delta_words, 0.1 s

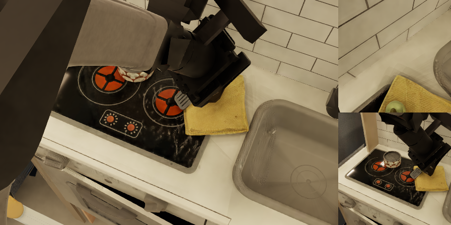R 61 578 355, 57 77 29, 47 -1 -88, 43. Camera 675, 0 88 47, 100 0 0

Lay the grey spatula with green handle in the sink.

R right 0 tipaway 0 close 7
